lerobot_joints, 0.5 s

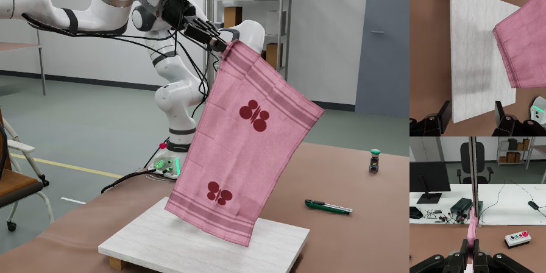R joints 46 -1 19 -90 -54 111 74, 426 -17 622, 84 2 -54, 2 -100 -1, 11. L joints -16 -33 -11 -147 -43 121 -4, 338 242 345, 1 -54 -84, 1 -84 54, 62. Camera 899 -1049 757, -43 85 -31, 89 45 0
{"right_j1.pos": 46.0, "right_j2.pos": -0.9, "right_j3.pos": 18.6, "right_j4.pos": -90.3, "right_j5.pos": -53.7, "right_j6.pos": 110.5, "right_j7.pos": 74.5, "right_grip.pos": 13, "left_j1.pos": -15.7, "left_j2.pos": -33.5, "left_j3.pos": -11.0, "left_j4.pos": -147.0, "left_j5.pos": -43.5, "left_j6.pos": 121.1, "left_j7.pos": -4.1, "left_grip.pos": 70}

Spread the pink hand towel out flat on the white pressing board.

{"right_j1.pos": 47.0, "right_j2.pos": 2.7, "right_j3.pos": 19.6, "right_j4.pos": -79.3, "right_j5.pos": -54.3, "right_j6.pos": 104.2, "right_j7.pos": 69.5, "right_grip.pos": 0, "left_j1.pos": -15.7, "left_j2.pos": -33.5, "left_j3.pos": -11.0, "left_j4.pos": -147.0, "left_j5.pos": -43.5, "left_j6.pos": 121.1, "left_j7.pos": -4.1, "left_grip.pos": 69}
